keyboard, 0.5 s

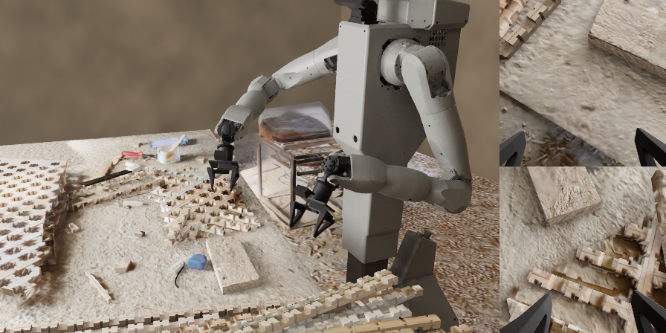R -98 742 1815, -8 76 -64, -99 0 12, 63. L 163 753 1516, -46 76 -45, -69 1 72, 89. Base. Head 0 58. Camera 885, 0 34 94, 100 0 0

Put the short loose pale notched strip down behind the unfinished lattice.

R> x1 B 24 0 0.0
